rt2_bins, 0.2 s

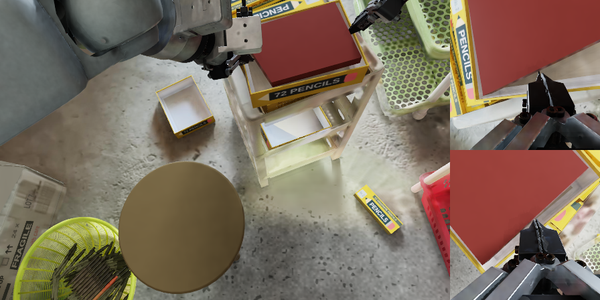R 691 -120 616, 16 38 -91, 89 -46 -4, 0. L 650 51 606, 39 -38 -84, -91 -5 -40, 0. Camera 301 3 1071, 35 17 -92, 6 -99 -16

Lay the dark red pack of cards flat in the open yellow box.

0 130 119 126 130 130 130 255 128 135 126 127 128 127 255
